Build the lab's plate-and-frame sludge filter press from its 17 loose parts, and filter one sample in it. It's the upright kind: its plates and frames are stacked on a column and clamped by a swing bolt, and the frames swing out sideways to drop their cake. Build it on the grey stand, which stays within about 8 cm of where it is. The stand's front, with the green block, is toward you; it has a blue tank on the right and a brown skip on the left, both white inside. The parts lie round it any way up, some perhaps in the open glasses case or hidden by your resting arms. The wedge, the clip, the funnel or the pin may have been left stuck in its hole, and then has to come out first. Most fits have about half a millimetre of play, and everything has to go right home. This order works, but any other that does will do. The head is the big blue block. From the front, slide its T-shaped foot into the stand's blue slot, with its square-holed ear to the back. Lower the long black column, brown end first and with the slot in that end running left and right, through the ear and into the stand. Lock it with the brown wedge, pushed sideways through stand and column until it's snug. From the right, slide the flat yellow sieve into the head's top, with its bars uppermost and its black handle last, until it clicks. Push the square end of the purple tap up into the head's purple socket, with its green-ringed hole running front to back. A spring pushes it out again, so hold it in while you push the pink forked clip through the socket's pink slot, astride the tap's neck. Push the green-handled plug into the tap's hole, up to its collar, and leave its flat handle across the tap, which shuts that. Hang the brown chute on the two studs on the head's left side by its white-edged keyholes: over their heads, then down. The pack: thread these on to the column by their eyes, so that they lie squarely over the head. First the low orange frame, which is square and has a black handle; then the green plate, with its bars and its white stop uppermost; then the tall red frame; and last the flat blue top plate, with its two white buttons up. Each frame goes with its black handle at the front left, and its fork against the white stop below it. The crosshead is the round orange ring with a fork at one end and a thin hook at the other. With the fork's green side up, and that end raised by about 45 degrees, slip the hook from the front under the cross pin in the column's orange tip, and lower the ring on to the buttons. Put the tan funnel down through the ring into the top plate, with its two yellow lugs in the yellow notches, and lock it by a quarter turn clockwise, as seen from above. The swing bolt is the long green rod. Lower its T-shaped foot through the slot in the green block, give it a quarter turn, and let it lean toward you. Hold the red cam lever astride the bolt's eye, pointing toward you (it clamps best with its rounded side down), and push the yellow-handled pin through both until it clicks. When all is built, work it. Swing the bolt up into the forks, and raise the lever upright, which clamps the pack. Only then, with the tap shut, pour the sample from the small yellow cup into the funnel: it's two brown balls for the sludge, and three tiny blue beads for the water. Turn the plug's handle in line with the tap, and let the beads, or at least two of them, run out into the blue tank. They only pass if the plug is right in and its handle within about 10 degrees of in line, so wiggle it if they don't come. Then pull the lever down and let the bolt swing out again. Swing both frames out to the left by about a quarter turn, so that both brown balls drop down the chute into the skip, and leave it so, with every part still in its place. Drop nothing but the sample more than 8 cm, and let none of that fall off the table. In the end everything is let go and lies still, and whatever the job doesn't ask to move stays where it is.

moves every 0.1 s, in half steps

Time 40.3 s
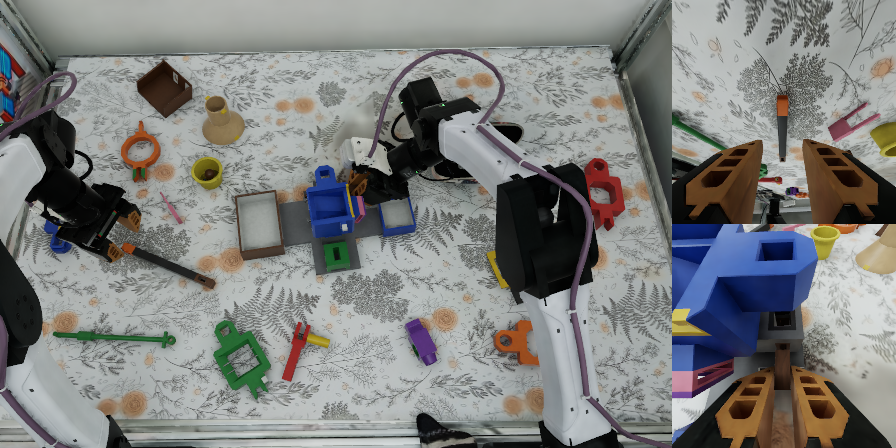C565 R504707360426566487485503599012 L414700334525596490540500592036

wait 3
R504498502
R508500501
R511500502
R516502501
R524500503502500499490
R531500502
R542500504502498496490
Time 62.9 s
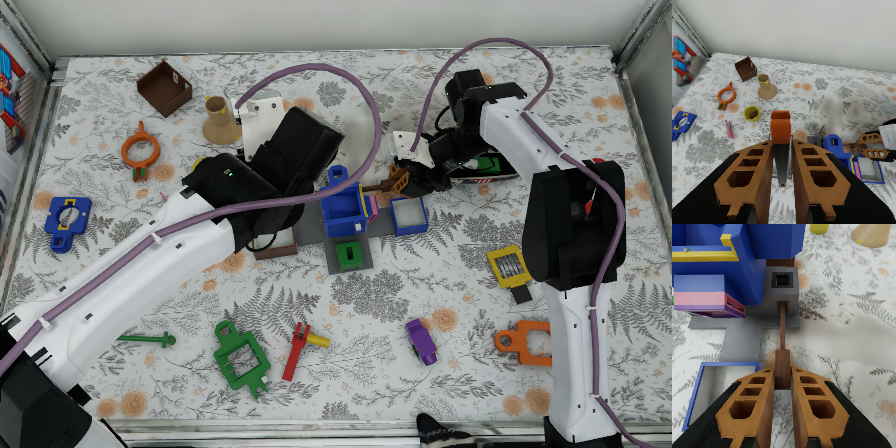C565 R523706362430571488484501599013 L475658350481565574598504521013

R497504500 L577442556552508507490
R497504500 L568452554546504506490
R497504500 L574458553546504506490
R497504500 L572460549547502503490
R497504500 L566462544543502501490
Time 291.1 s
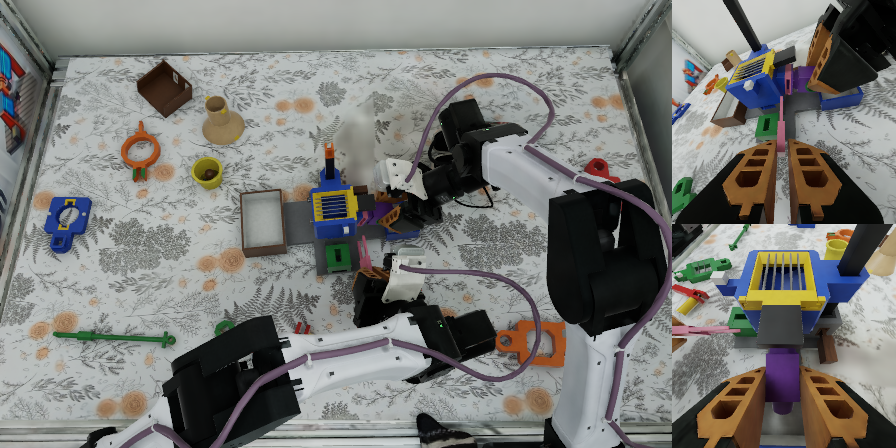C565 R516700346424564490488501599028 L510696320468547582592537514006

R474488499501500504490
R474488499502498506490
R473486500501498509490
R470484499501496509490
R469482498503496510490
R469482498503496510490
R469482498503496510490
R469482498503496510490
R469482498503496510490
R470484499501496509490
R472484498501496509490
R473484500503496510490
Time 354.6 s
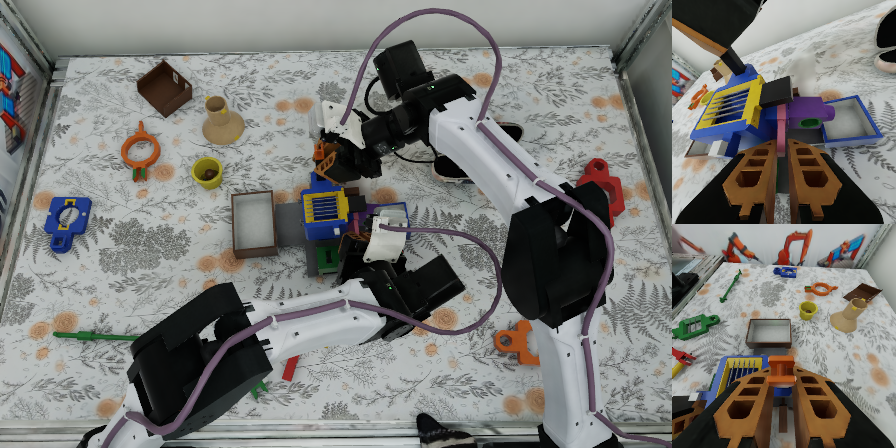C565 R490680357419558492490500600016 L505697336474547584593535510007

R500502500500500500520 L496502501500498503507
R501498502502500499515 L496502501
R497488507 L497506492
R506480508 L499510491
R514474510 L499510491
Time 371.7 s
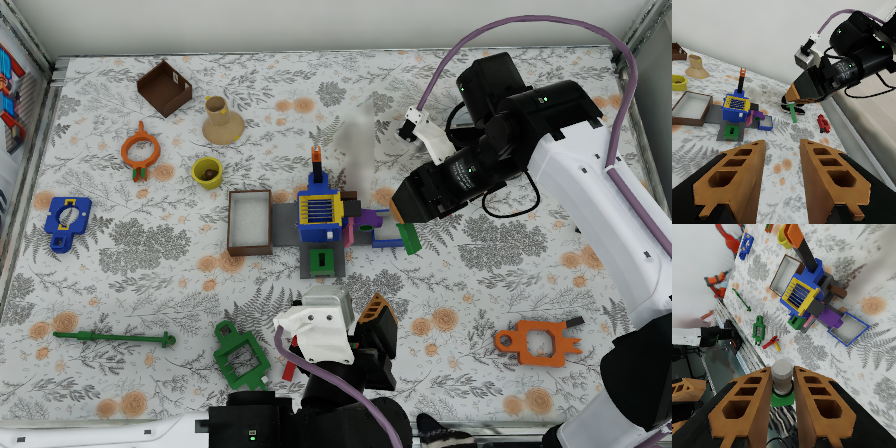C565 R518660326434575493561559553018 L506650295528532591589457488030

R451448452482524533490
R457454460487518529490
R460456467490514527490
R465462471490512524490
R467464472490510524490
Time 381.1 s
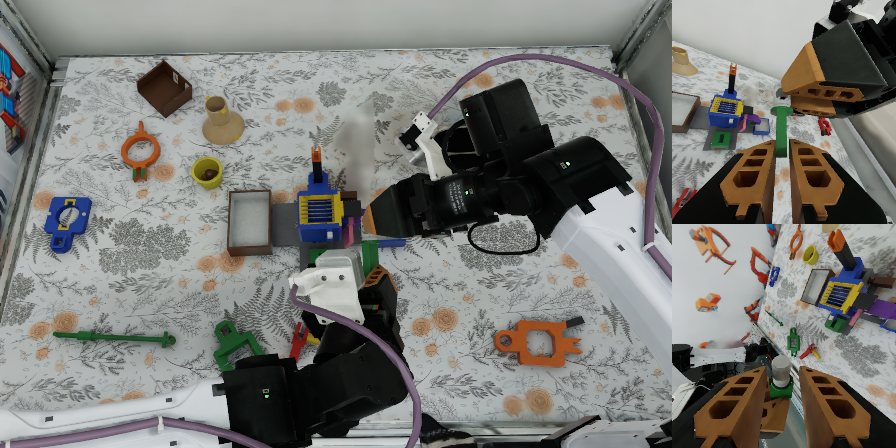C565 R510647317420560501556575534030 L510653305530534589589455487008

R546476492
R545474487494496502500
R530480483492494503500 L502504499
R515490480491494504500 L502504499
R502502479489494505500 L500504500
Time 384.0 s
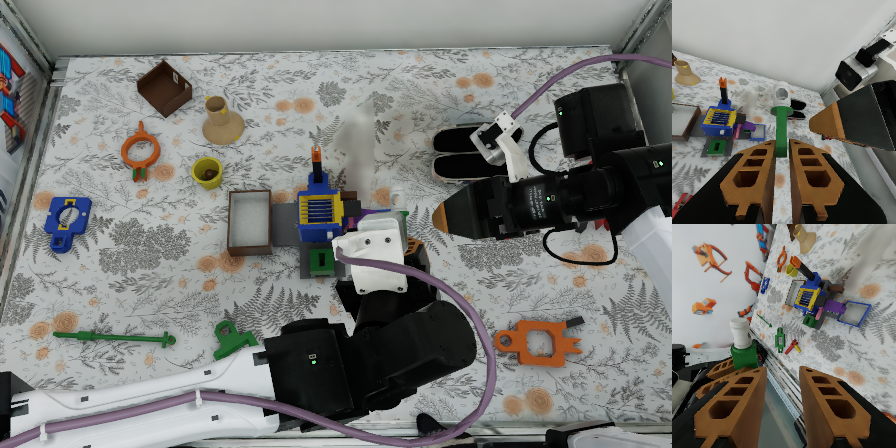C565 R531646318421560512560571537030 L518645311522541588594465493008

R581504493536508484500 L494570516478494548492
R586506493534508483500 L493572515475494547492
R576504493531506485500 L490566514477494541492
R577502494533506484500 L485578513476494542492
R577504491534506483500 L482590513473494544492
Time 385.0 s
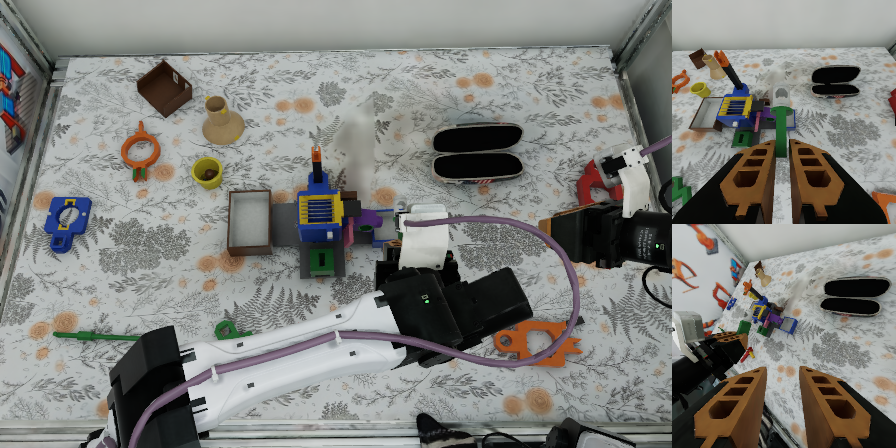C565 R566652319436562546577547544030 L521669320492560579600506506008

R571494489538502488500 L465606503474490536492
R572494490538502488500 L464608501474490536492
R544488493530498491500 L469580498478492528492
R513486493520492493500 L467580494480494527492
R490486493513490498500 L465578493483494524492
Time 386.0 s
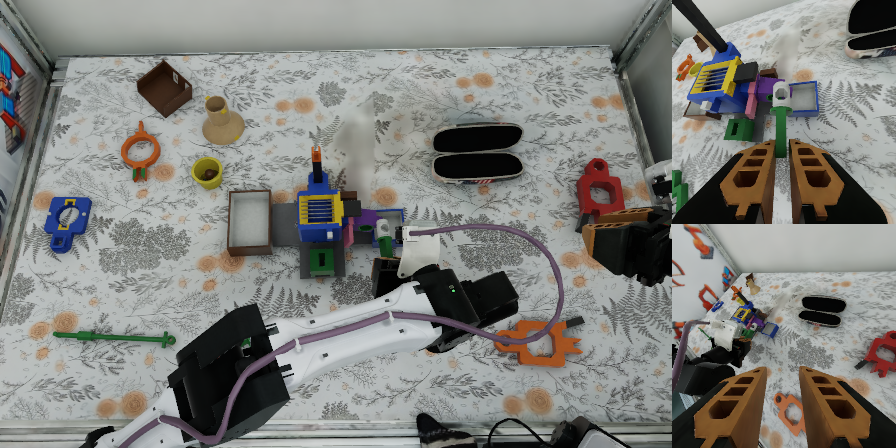C565 R578652318441557558580533549030 L518693323474565571596527510008

R494492495 L470552492487496517492
R496494498 L473546493486496515492
R497496500 L473544493488496514492
L473540497488496514492
L473532504489498513492
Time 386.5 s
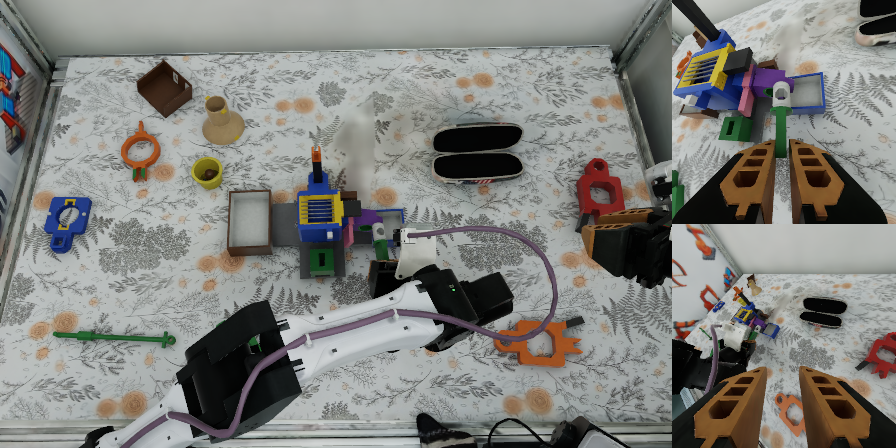C565 R577651318441556558580533550030 L516698323470566569595531511008

L476526507490498510492
L479522505490498510492
L480522502491498509492
L480522500491498509492
L480520500493500510492
L480520500493500510492
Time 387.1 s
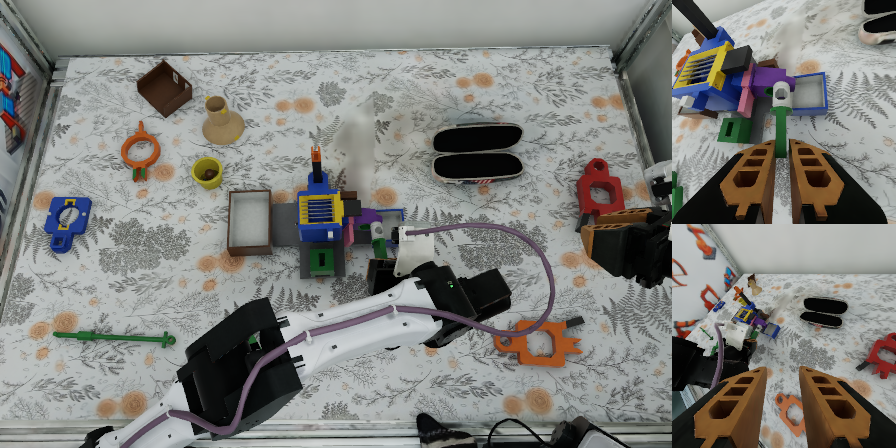C565 R577651318441556558580533550030 L516699324470566569594531511008

L480520500493498510492
L480520500491498509492
L480518500494498509492
L483512500496500508492
L484506499497500507492
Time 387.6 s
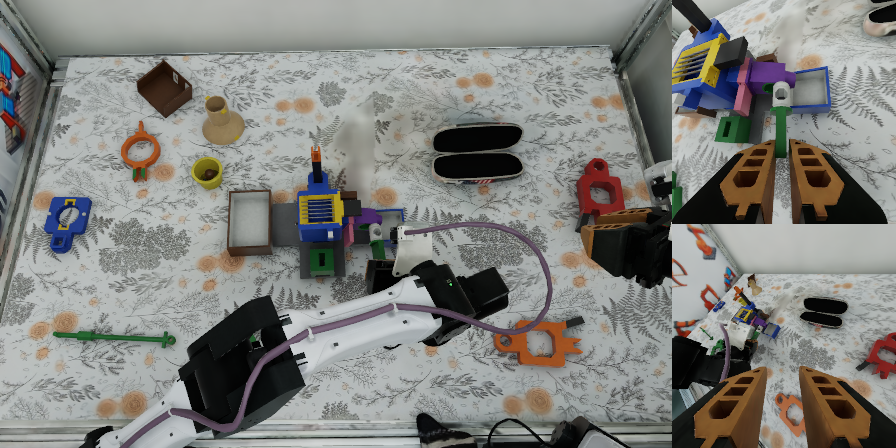C565 R577651318441556558580533550030 L515700324469567567594532510008

L484506499497500507492
L487504499
L493500500
L494498499
L497496500
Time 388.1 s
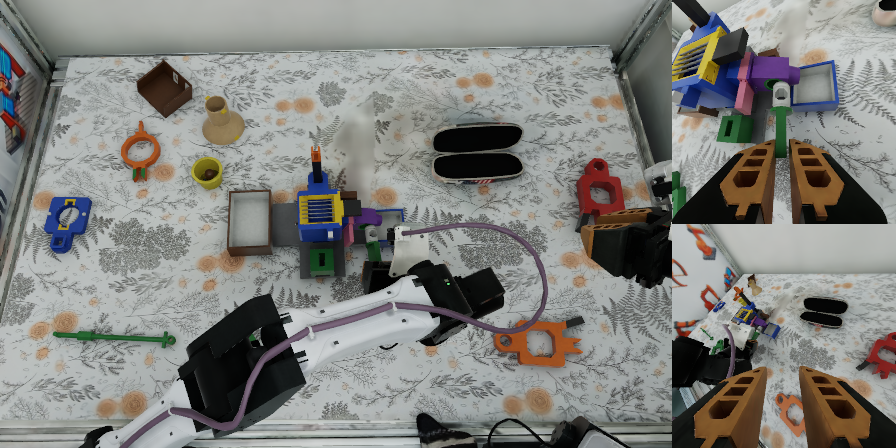C565 R577651318441556558580533550030 L514702324468568566593535510008

L498496501
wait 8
L499500496500500500492
L497504490498500501492
L493502487498504501492
L490502485498508501492
L491496484502512499492
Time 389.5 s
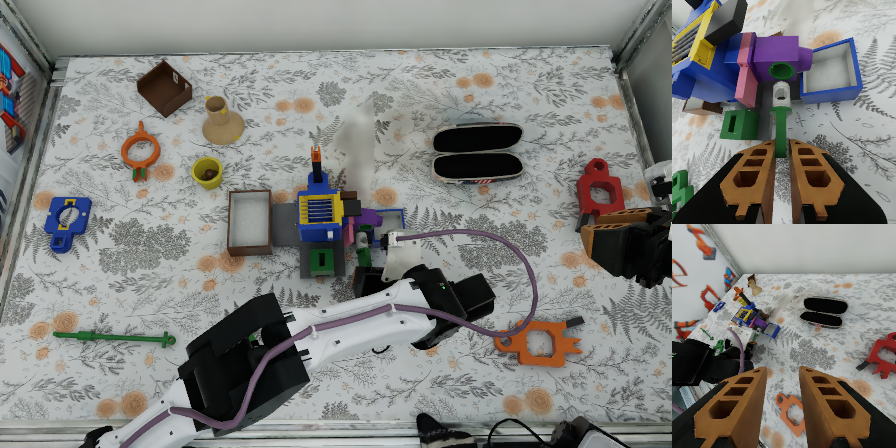C565 R577651318441556558580533550030 L510705323464567564591541509008

L507476490505514489492
L526456499508512480492
L536448506510510476492
L536454509509506479492
L529464506507504483492
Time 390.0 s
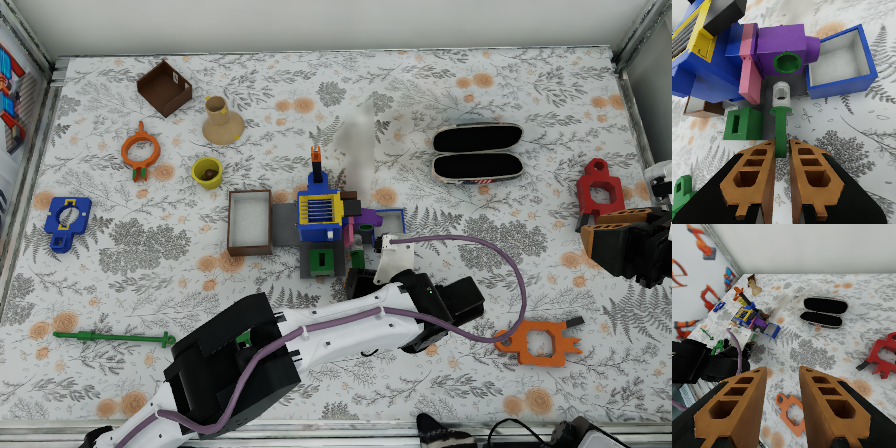C565 R577651318441556558580533550030 L507706322465567565590543504008

L527468503507504485492
L528468502506504484492
L530468501507504483492
L530468501507504483492
L529468499507504483492
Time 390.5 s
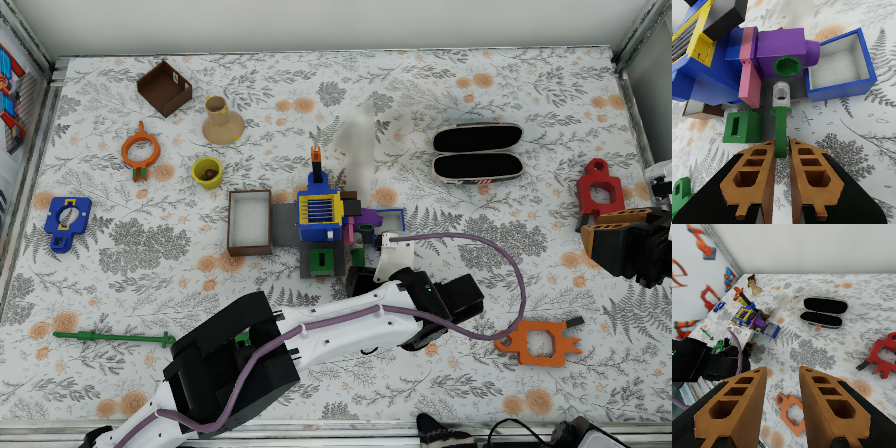C565 R577651318441556558580533550030 L507706323466567565591542504008

L526468499507504485492
L518476497505502489492
L510488497501502494492
L508498497
L506500498
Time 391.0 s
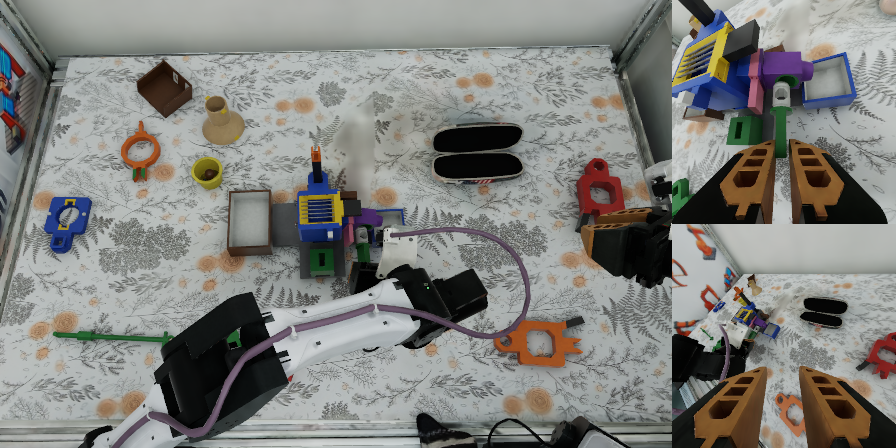C565 R577651318441556558580533550030 L509702324470568567593537505008

L505500497
L503500498
L502500496
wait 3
L500500497
L502500499
L503500500
L504498499
L506498501
L505498504
L505498504
L506500505
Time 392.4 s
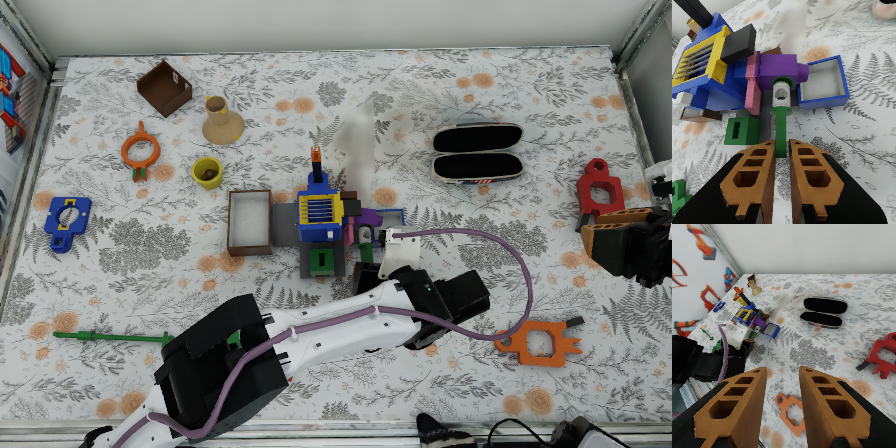C565 R577651318441556558580533550030 L510701324471568568593535504008

L505500504
L503502505
L501504504
L501504504
L502504503
L501504504
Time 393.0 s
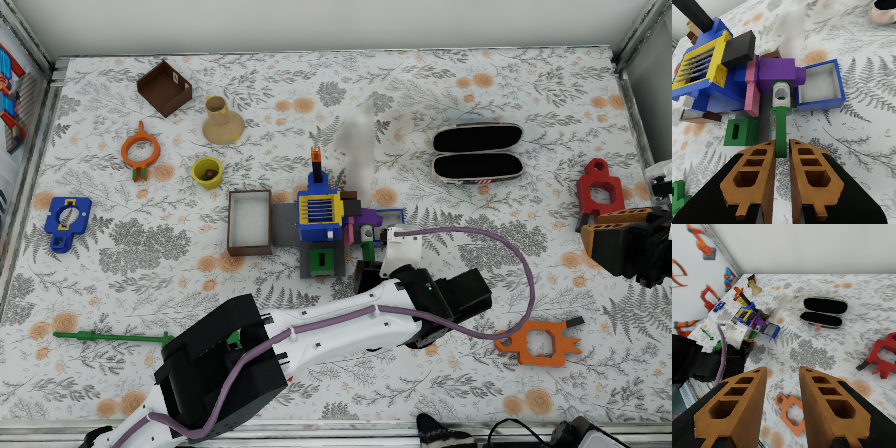C565 R577651318441556558580533550030 L511700324472568568594535504008

L500506503
L498508501
L498508501
L497510502
L497512502
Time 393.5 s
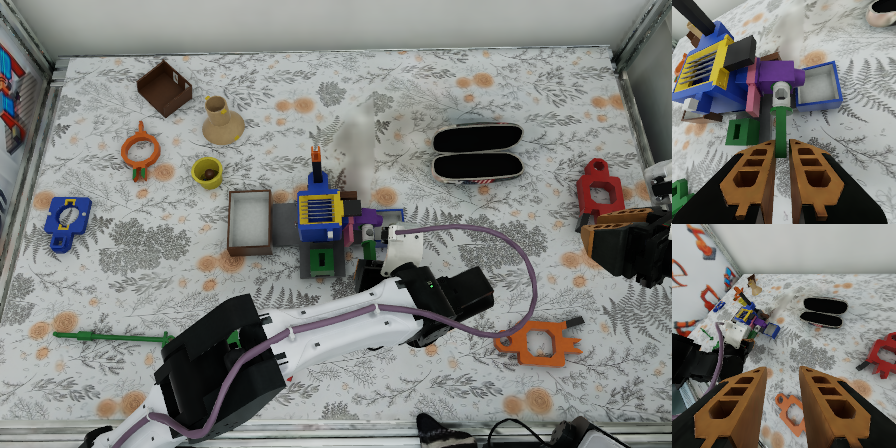C565 R577651318441556558580533550030 L511700324472568568594535504008

L497512502
L498512501
L497510500
L499508498
L500502500
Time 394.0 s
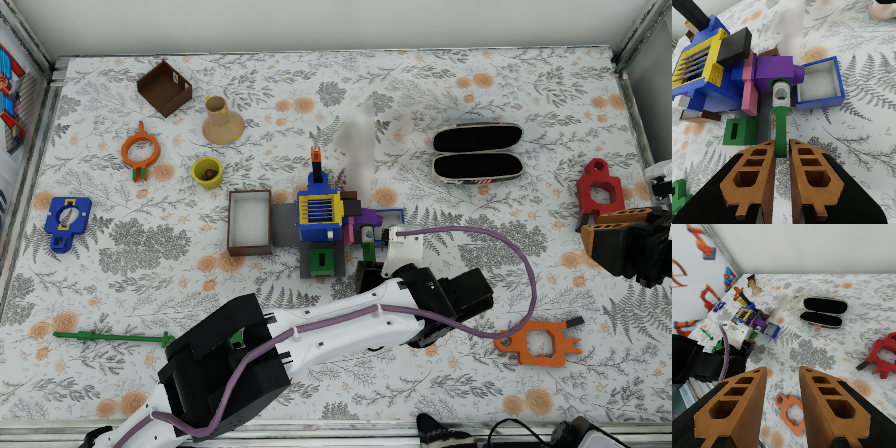C565 R577651318441556558580533550030 L511701324471568567593536504008

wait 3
L498500501
L498502501
L498504501
L497504500
L497506500
L497506500
L496506501
L497506502
L497506502
L497506502
L497506502
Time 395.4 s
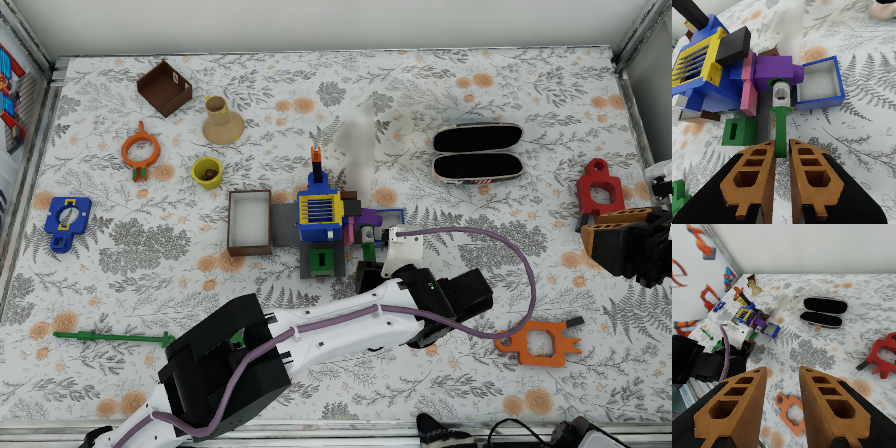C565 R577651318441556558580533550030 L511701324471568567593536504008

L497504502
L497504502
L497504502
L498504501
hold
hold
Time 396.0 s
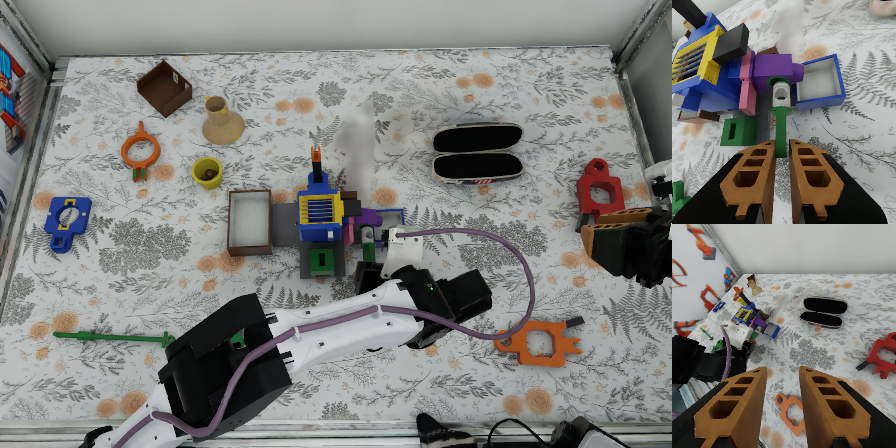C565 R577651318441556558580533550030 L511702324471568568593536503008

hold
L497500502
L498500504
L498500504
L498498504
L498496504
L498496504
L496496505
L498496504
L496496505
L496496505
L496496505
L496496505
L496496505
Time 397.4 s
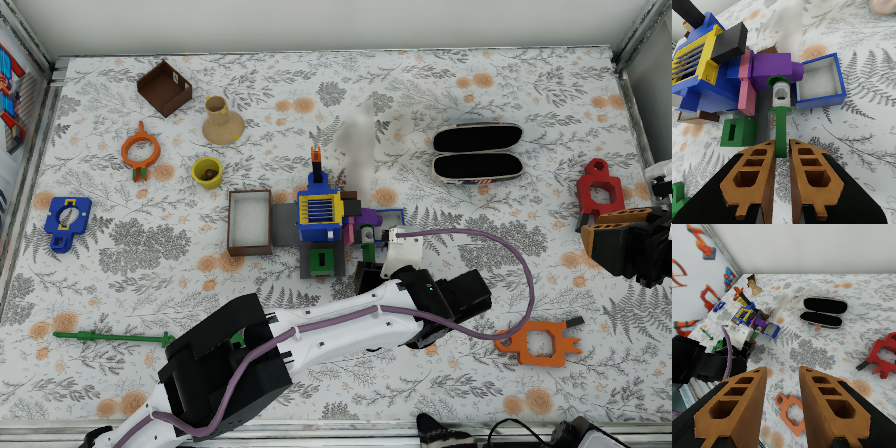C565 R577651318441556558580533550030 L511702324471568568593537503008

L496496505
L496496505
L496496505
L496496505
L496496505
L498496504
L497496502
L497496502
L498496504
L498496504
L498496504
L500494503
L500494503
L500494503
L500494503
L498494501
L498492501
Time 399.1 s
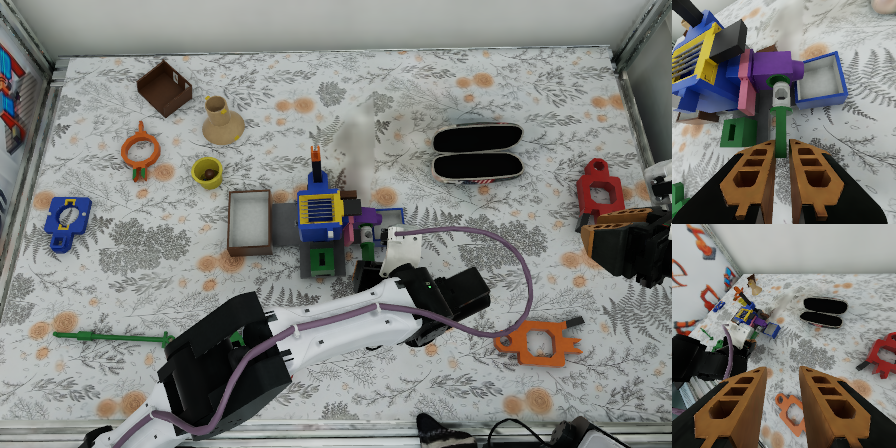C565 R577651318441556558580533550030 L511703324471568567593536503008

L497492500
L496490498
L496490498
L498488497
L498488497
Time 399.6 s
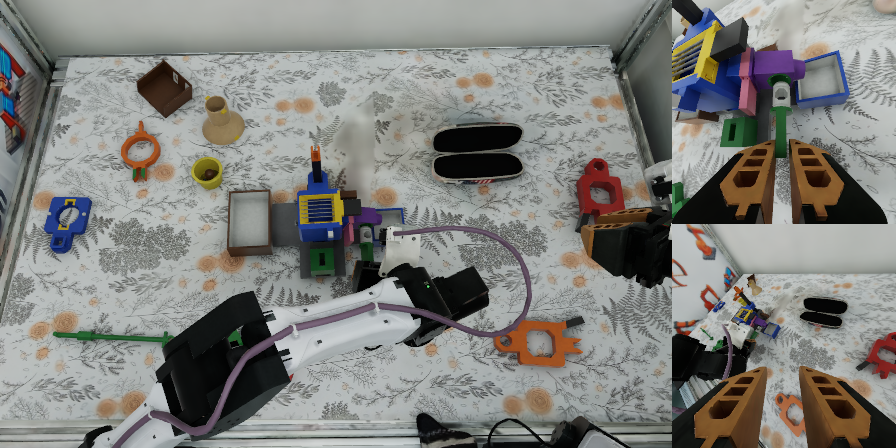C565 R577651318441556558580533550030 L510703324472569567593536503008

L498488497
L498488497
L500488497
L500488497
L500488497
L500490497
L500490497
L500490497
L502492499
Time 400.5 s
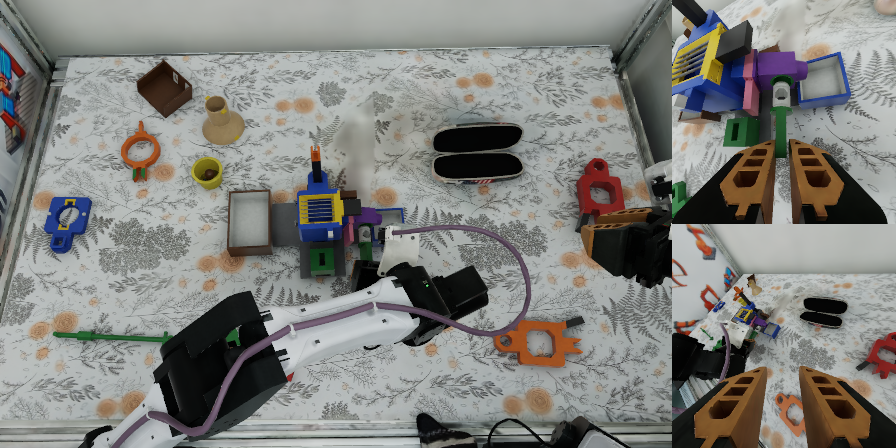C565 R577651318441556558580533550030 L510702324472569567593536503008

L502496499
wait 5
L502498499
L503496500
L503496500
L504496499503502500492
L504496499
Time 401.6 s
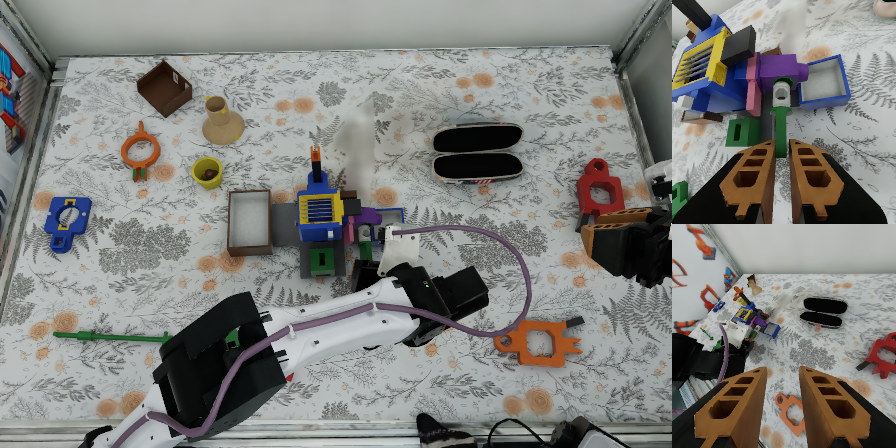C565 R577651318441556558580533550030 L510701324471568568593536503008

L506496501
L506498501
L506498501
L506496501
L506498501
L506496501
L506498501
L506498501
L504498499
hold
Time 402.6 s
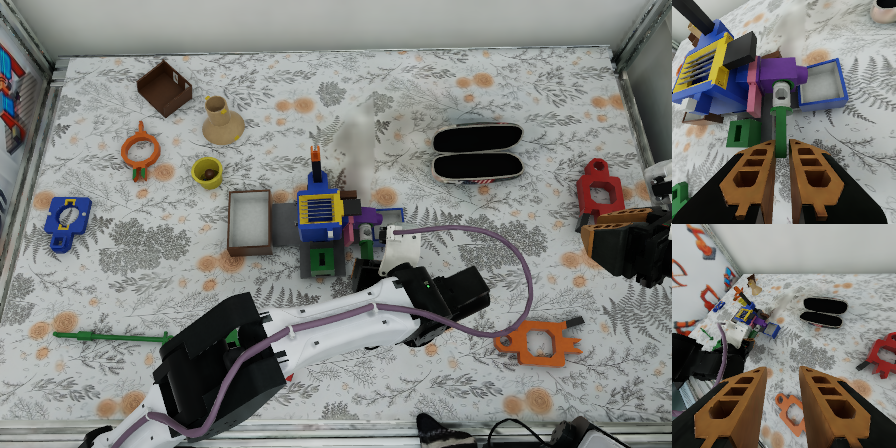C565 R577651318441556558580533550030 L510700324472567568593536503008

hold
L503500500
L503502500499502498492
L503504500
L503504500
L504504502
L502504503
L503504505
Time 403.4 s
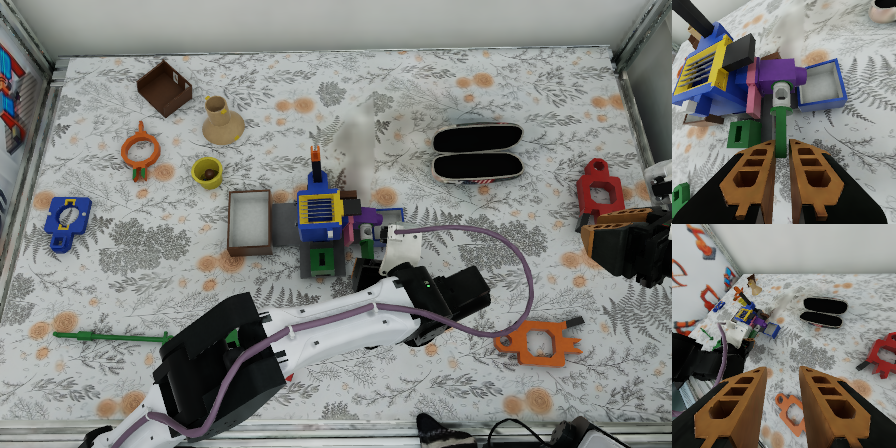C565 R577651318441556558580533550030 L510700324472567568593537503008

L502504506
L502504506
L503504508
L502504506
L502504506
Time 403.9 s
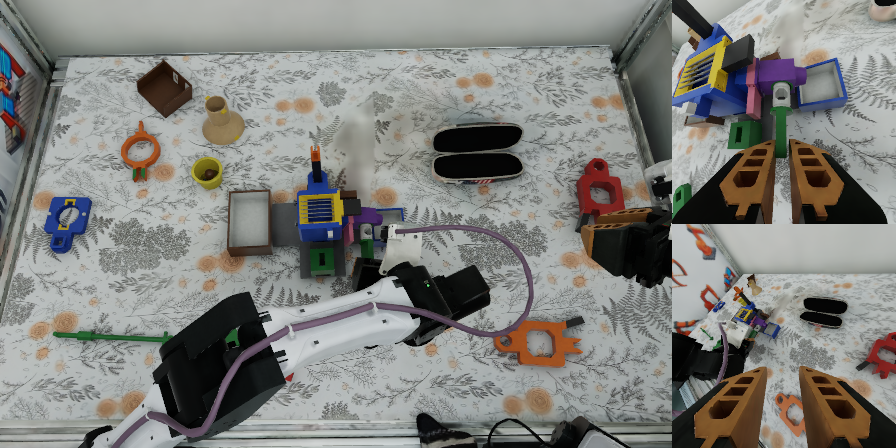C565 R577651318441556558580533550030 L510700325471567568593538502008

L502504506
L502504506
L502504506
L501504504
L502502503
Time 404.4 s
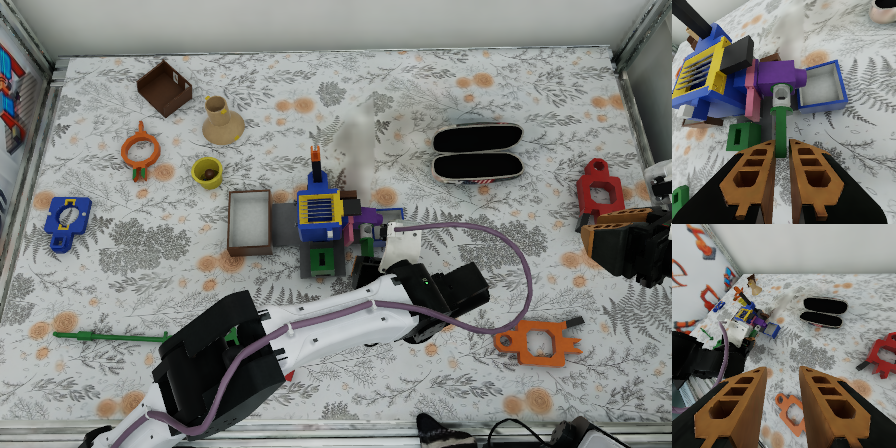C565 R577651318441556558580533550030 L510700325472568568593537502008

L501502502
L503502493
L501504492
L500504490
L500502490
L501504492
L501502494
L498502497
L497504500
L498502504
L497504507
L499504508
L500504510
L500504514
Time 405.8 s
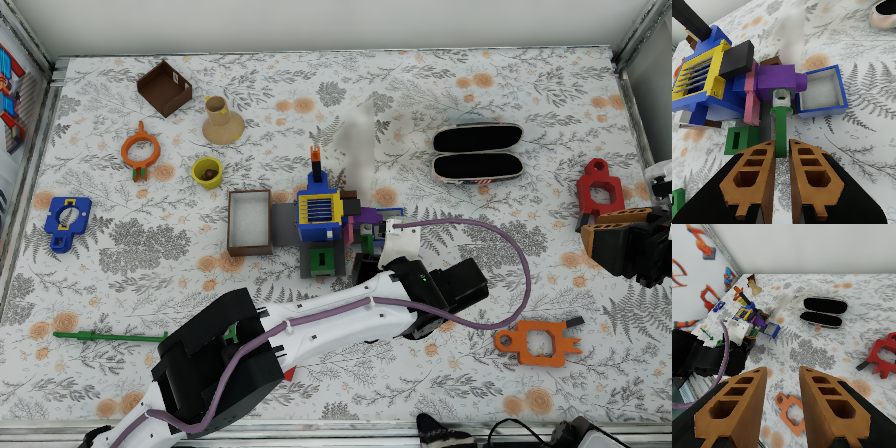C565 R577651318441556558580533550030 L510700327472568568594535503008

L500504517
L501504519
L501504519
L501506522
L501506522
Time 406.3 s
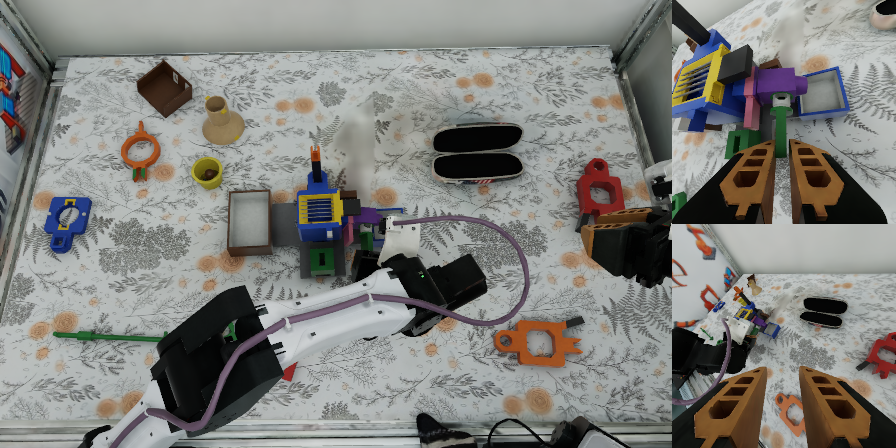C565 R577651318441556558580533550030 L510700328473568568593536502008

L501506522
L502504520
L502504520
L503506518
L503506518
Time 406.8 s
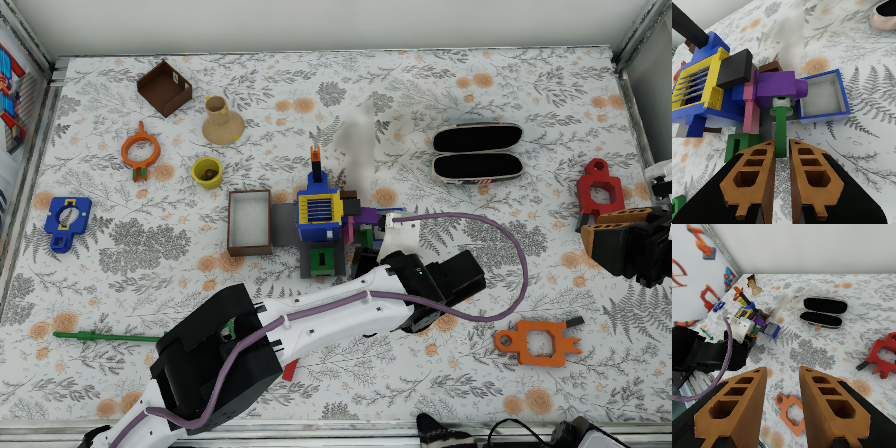C565 R577651318441556558580533550030 L510700329473568568593536501008

L503506518
L503506518
L500506514
L500506510
L501506509
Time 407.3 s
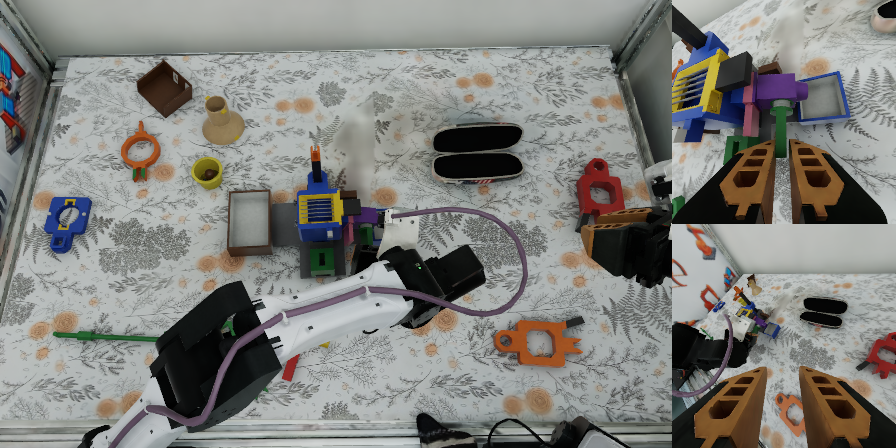C565 R577651318441556558580533550030 L510700330473569567594535502008

L501506509
L500504507
L500504507
L500504507
L500504507
L502504506
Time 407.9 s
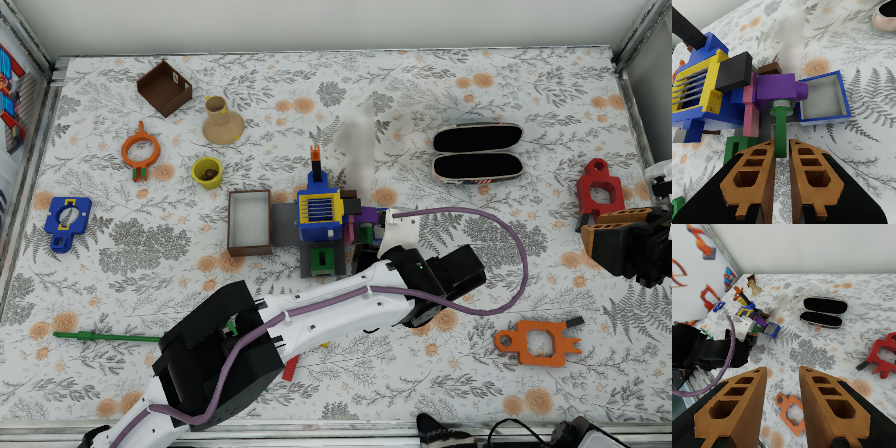C565 R577651318441556558580533550030 L510700330472569567593536502008

L501502504
L501502504
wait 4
L501502504
L501502504500498497492
L502502506
L502502506500496497492
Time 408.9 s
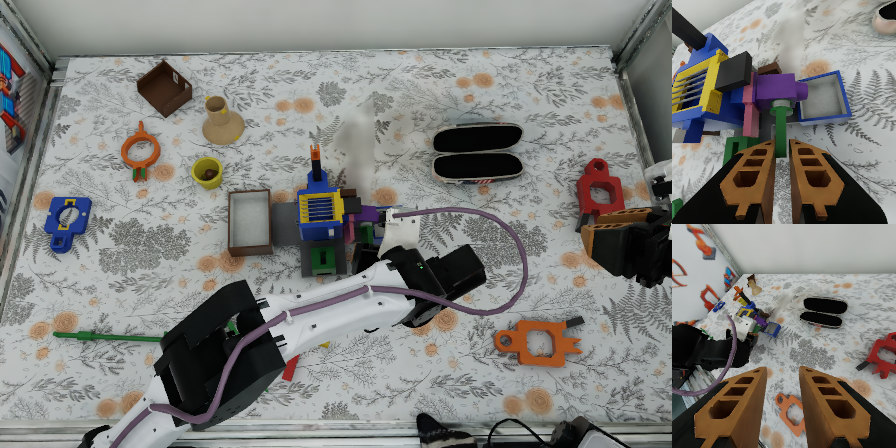C565 R577651318441556558580533550030 L510701331472568568593536503008

L502502506500494497492
L500500507498494497492
L499500506
L498500504
hold
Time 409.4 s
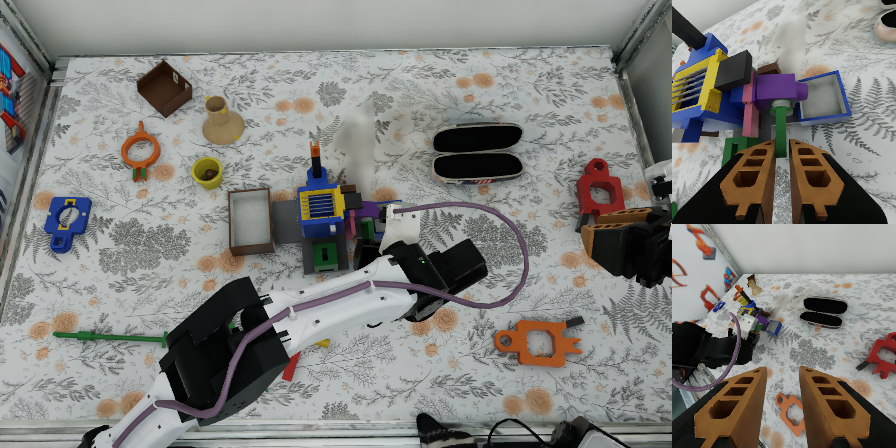C565 R577651318441556558580533550030 L511701333471567568594535505008

L497500502
hold
hold
hold
hold
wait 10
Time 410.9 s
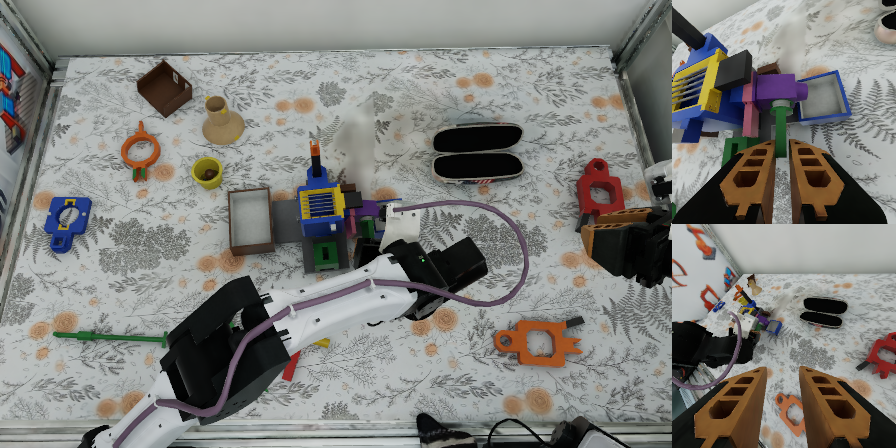C565 R577651318441556558580533550030 L511701333471567568594535505008

R483518514493498500470
R466536532487494502470
R455554547482494503489
R458568555480496502500
R463570558480500500500
